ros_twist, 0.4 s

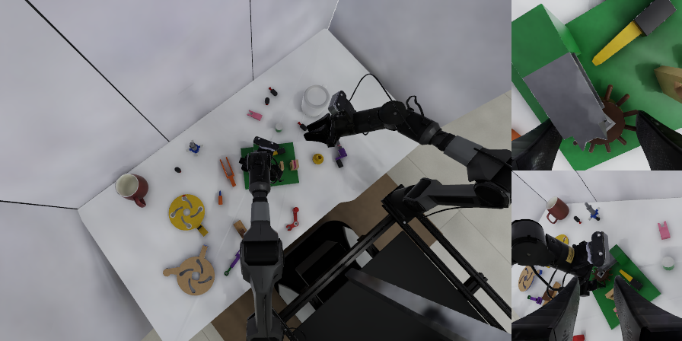R 348 -149 255, 52 64 -56, 41 -77 -50, 32. L 384 -1 40, 5 -9 -99, -86 -51 0, 69. Camera 240 140 1022, 15 -12 -98, -63 -78 0

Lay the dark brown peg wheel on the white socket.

right_twist: {linear: {x: 0.000, y: 0.000, z: 0.000}, angular: {x: 0.00, y: 0.00, z: 0.00}}
right_gripper: {position: 0.032}
left_twist: {linear: {x: 0.002, y: -0.003, z: 0.000}, angular: {x: 0.00, y: -0.01, z: -0.01}}
left_gripper: {position: 0.060}
